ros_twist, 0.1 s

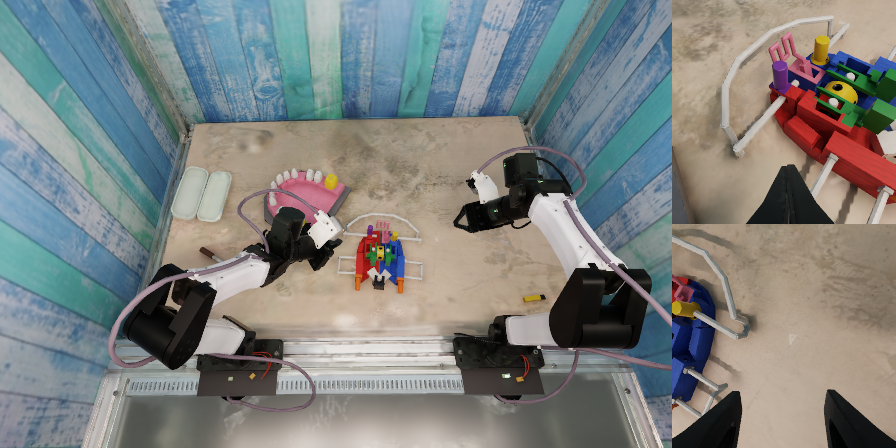R 287 -245 130, 29 38 -88, 32 -90 -29, 44. L 256 69 86, 40 -73 -55, -87 -49 1, 0. Camera -176 59 924, 50 1 -86, -1 -100 -2

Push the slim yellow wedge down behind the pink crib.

right_twist: {linear: {x: -0.044, y: -0.083, z: -0.003}, angular: {x: -0.05, y: 0.23, z: -0.61}}
right_gripper: {position: 0.045}
left_twist: {linear: {x: 0.000, y: 0.000, z: 0.000}, angular: {x: 0.00, y: 0.00, z: 0.00}}
left_gripper: {position: 0.000}
